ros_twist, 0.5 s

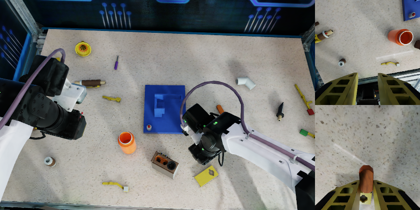R 232 -112 39, 0 0 -100, 62 -79 0, 16. L 240 258 236, 16 -4 -99, -21 -98 1, 26. Camera 34 34 826, 43 1 -90, 4 -100 1

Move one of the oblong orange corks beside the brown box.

right_twist: {linear: {x: 0.001, y: 0.001, z: -0.033}, angular: {x: 0.00, y: -0.01, z: 0.00}}
right_gripper: {position: 0.000}
left_twist: {linear: {x: 0.000, y: 0.000, z: 0.000}, angular: {x: 0.00, y: 0.00, z: 0.00}}
left_gripper: {position: 0.025}
